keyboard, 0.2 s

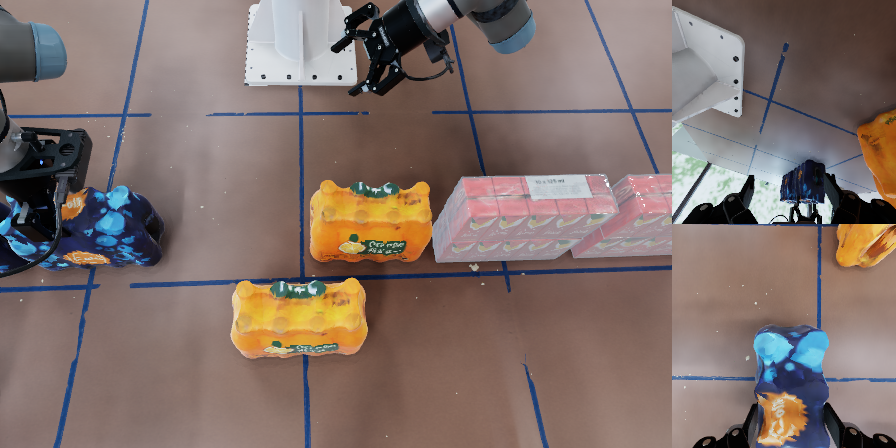R -400 642 312, 1 100 1, 6 1 -100, 80. L 39 592 581, -74 67 -12, 35 23 -91, 88. Camera 791, 4 90 42, 100 -5 0

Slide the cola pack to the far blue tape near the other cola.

R> x14
